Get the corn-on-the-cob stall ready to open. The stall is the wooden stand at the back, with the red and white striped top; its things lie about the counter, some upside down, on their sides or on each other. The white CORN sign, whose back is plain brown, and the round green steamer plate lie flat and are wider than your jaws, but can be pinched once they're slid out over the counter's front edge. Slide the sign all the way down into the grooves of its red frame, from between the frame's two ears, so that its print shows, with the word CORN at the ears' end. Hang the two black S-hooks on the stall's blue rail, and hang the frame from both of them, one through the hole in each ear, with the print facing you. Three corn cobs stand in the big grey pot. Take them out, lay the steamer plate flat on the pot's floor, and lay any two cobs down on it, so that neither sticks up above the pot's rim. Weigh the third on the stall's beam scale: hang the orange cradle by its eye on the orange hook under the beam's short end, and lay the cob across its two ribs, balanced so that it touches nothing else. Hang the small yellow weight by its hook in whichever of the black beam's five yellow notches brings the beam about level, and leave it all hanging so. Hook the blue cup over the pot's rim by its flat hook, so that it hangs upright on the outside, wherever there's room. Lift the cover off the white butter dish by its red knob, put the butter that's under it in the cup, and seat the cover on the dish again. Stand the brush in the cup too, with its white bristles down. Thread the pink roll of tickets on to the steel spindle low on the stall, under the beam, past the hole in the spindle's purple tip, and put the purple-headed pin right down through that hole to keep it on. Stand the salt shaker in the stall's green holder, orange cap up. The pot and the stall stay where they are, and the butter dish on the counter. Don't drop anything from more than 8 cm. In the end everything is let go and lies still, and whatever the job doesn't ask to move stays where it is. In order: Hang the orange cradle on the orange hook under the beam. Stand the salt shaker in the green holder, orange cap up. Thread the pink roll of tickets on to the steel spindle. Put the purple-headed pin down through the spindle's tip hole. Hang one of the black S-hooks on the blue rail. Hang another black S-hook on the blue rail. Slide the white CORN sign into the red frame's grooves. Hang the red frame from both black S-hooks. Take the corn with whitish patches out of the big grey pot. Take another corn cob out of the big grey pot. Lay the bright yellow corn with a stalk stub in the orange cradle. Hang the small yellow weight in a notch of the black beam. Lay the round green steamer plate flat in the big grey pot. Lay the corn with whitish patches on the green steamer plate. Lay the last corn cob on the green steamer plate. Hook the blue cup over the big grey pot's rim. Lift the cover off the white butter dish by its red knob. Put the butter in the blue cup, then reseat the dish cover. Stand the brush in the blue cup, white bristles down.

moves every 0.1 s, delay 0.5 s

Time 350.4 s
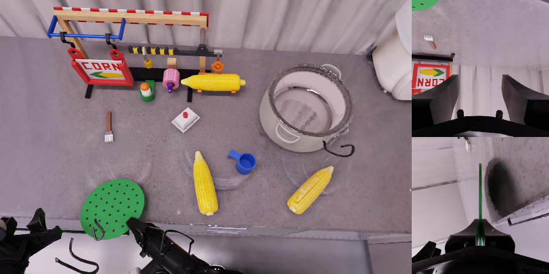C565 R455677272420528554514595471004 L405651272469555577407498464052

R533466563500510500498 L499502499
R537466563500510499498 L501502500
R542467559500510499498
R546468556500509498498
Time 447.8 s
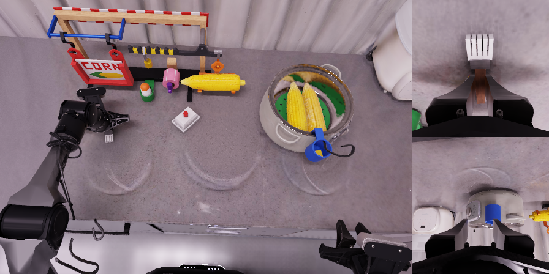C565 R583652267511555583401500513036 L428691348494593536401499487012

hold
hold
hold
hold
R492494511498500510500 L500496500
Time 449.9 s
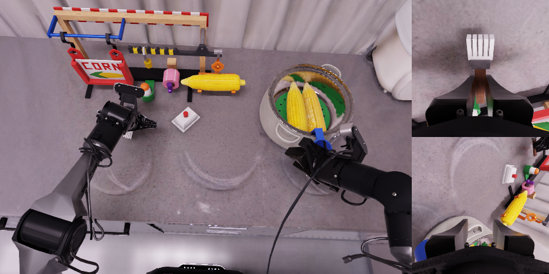C565 R551648306453572551441431542036 L451683348488587548404478516011

R485482486499496505500 L569461481519524508490
R489479483501496503500 L568461476519524506490
R490478483502495503500 L567462472518524505490
R491479483502496503500 L564463469517524504490
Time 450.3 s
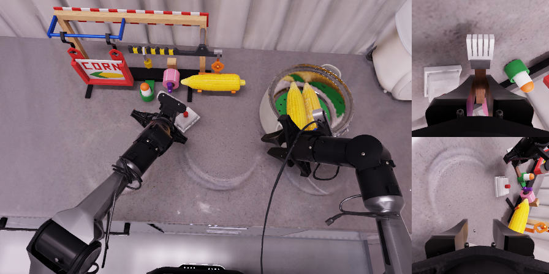C565 R539653315442572538455432558036 L475678343493577563416461538012

R491479483502495502500 L561463467517523504490
R493481486502496502500 L552465469515520503490
R495487490501497501500 L545467471514518502490
R497494495 L534470477512513500490
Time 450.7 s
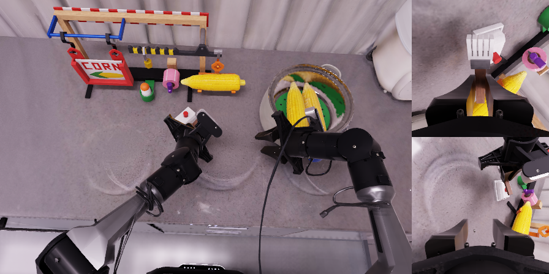C565 R537654316440572535457434562036 L498673334507567574434447554012

R499498499 L525472482510510499490
L514473490508506498490
L506475496506502498490
L501476500505500498490
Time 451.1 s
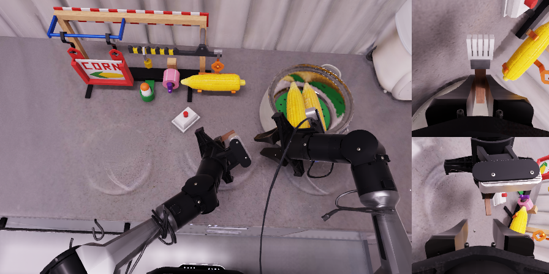C565 R535650313438570534456432559036 L517669322525558578452438562012

L500477501505500498490
L500477501505500498490
L500477501505500498490
L500480501505499498490
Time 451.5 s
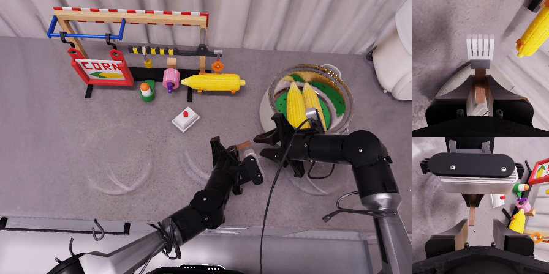C565 R535649312437570534456432559036 L525667316533554577461434564012

L500485501503499499490
L499492501
L498497501
L498500501
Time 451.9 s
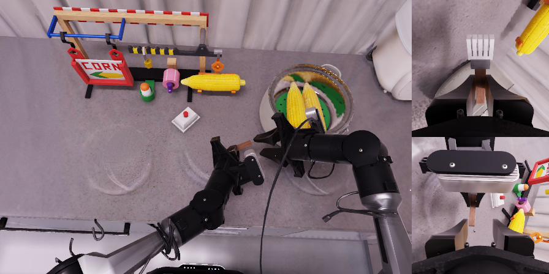C565 R535649312437570534456432559036 L525666316534553577461433563012

hold
hold
hold
hold
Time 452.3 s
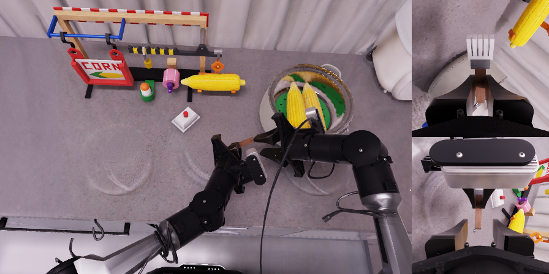C565 R535649312437570534456432559036 L526662316535550579460432561012

R497510506500501500500
R495517512499502500500
R495517513
R494517512
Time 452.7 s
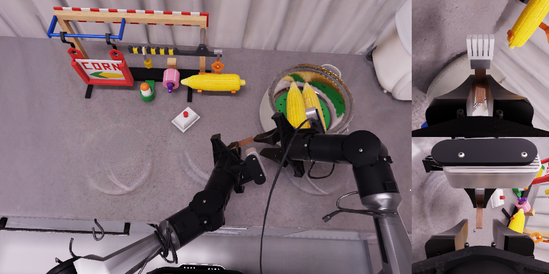C565 R535649312437570534456432559036 L525661316534550579460432561012

R493515510
R493513509
R494510507
R495508505
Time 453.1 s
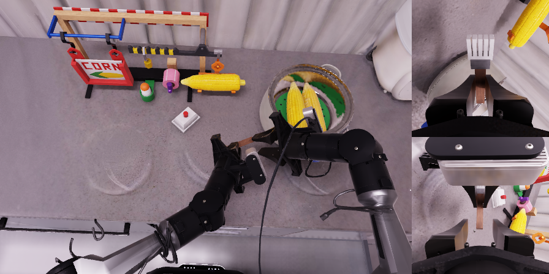C565 R534651314437570533456433560036 L525661316534550579459432561012

R495507504
R495507504
R496506503
R497505503
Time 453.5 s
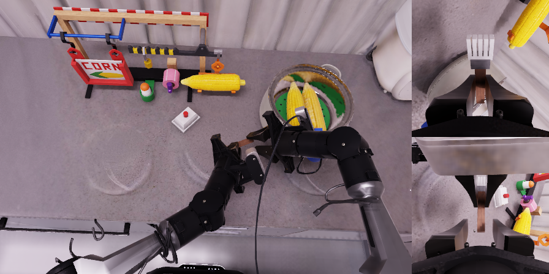C565 R531656317437571533457433561036 L525661316534550579459432561012

R497504502
R498502502
hold
hold
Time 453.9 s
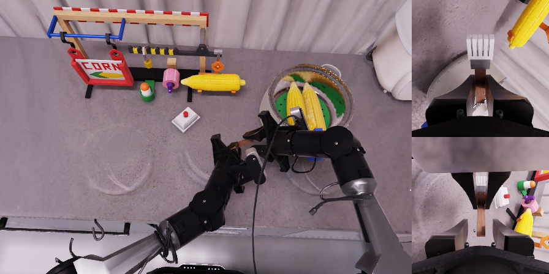C565 R530659318437571533457433561036 L525661316534550579459432561012

hold
hold
hold
R500499499500501500465
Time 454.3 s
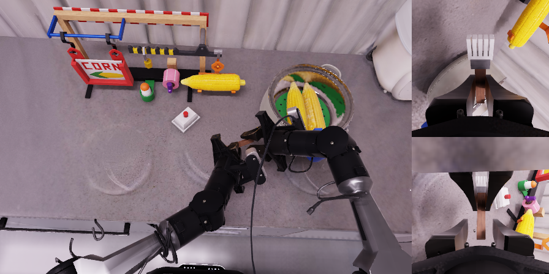C565 R529660319437571533457433561036 L525661316534550579459432561012

R500499499500501500465
R500498499500501500481
R501499499500500500490
R501499499500500500490
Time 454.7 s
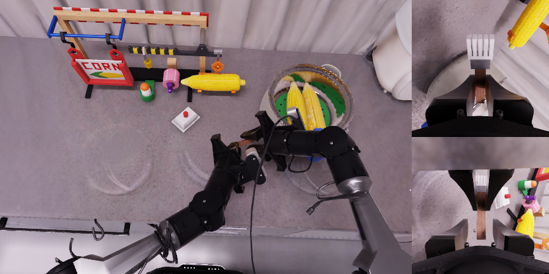C565 R529660319438571534457433561036 L525661316534550579459432561012

R501499499500500500490
hold
hold
hold
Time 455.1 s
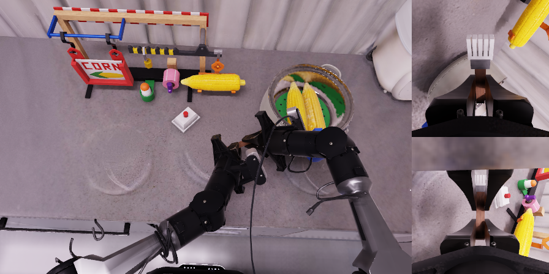C565 R529660319438570534457433561012 L526662316534551579460432561012

hold
L500500500500500500516
L500500500500500500516
L500500500500500500512
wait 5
L497495491
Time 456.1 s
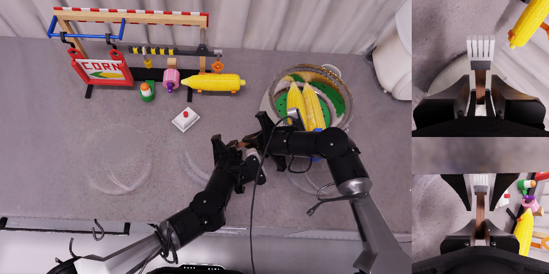C565 R529660319438570534457433560012 L526661316534550579460432561026

L494490483
L489486476
L487486471
L484490478498498500500
L481495486497497499500
R512489502510495493490 L463498498495493498500
R524479504519490486490 L446499507493489497500
R538467507528487478490 L431498511492485495500
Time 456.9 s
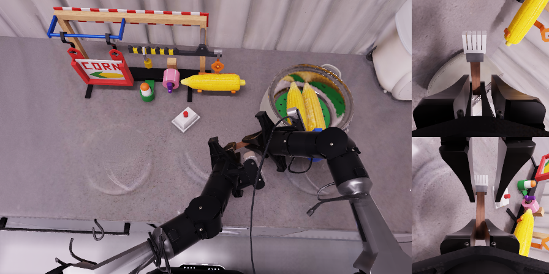C565 R529660319438570534457433560012 L523656311535549580459431560026

R547460509533486474490 L425499511492484494500
R552457509534486471490 L424501505491484493500
R554457508533486469490 L425503501491485493500
R556457506531488466490 L427505495491485492500
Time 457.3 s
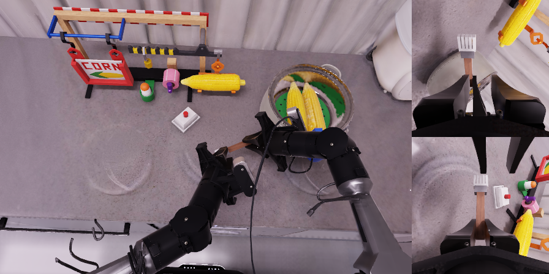C565 R530659319439571535451431554012 L513651309532550580453435560026

R557456505530489465490 L429507490492485491500
R560459504529491463490 L431510484492485489500
R563463504527493462490 L433512481493484488500
R564474502523495462490 L436514475494484487500
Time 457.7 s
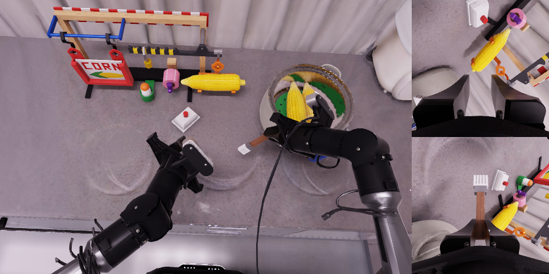C565 R545646320452572550425437519012 L487646313520554582435445553026

R564482503521497463490 L439516472494484486500
R547497505515499474490 L444519466495484485500
R530508508510501484490 L449521462496483483500
R518512510506502492490 L457523458498483483500
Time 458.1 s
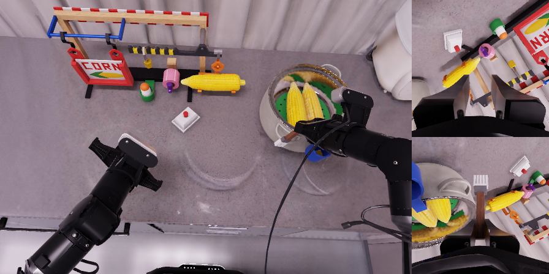C565 R562634318470571564406468492012 L460643309510558581419458540026

R513512511505502495490 L463522457500483482500
R512505511505503496490 L474522460501486484500
R512499511506503497490 L483521465502488486500
R511494511506504498490 L493520475502491488500
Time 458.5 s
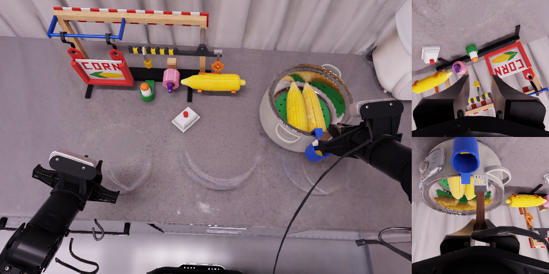C565 R575632316484568572402496482012 L439644299502559581407471524026

R511493511506504497490 L497518484501493490500
R511493511506504498490 L501514497500497492500
R510493511506504498490 L504512507498500494500
R509495509504503498490 L505510513498502496500
